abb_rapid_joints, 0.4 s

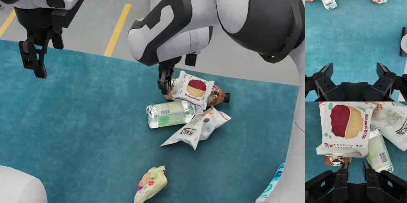R joints 14 24 13 -120 -9 144 82, 517 15 93, -1 0 -100, -100 6 1, 26. L joints -1 -40 -1 -153 0 113 46, 334 242 320, 0 2 -100, -100 4 0, 85. Camera -179 -65 829, 65 11 -76, 17 -99 0
T_ROB_R: MoveAbsJ [14.1,24.4,13.1,-120.4,-8.9,143.7,81.6], vmax, fine, tool0;
T_ROB_R: g_MoveTo 26.3;
T_ROB_L: MoveAbsJ [-1.0,-40.1,-0.9,-153.0,0.4,113.0,45.5], vmax, fine, tool0;
T_ROB_L: g_MoveTo 84.9;

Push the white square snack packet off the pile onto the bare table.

T_ROB_R: MoveAbsJ [10.0,21.5,12.4,-126.7,-8.3,147.3,76.9], vmax, fine, tool0;
T_ROB_R: g_MoveTo 18.2;
